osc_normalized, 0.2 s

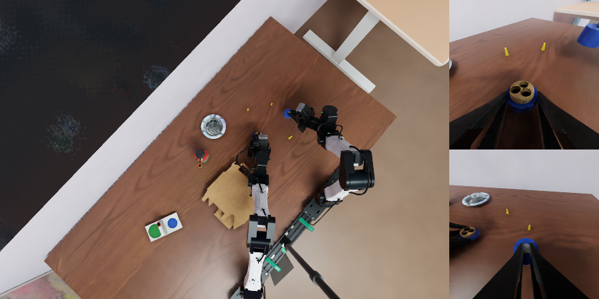R 364 -448 92, 89 11 -44, 13 -99 2, 11. L 403 -279 28, 57 -70 -44, -78 -63 0, 42. Camera 358 -5 1345, 10 -9 -99, -75 -66 -1

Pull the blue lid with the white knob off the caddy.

[-0.005, -0.062, -0.059, -0.002, 0.006, -0.050, 1.00, 0.003, -0.005, -0.052, 0.000, -0.002, 0.001, 0.34]
